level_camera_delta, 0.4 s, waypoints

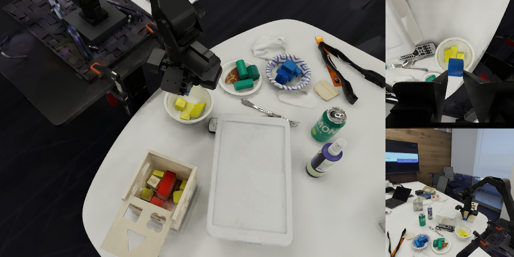R -18 666 495, 9 99 12, -93 4 37, 26. Camera 845, 0 88 47, 100 0 0

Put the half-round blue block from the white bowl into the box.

R464482350474502512495
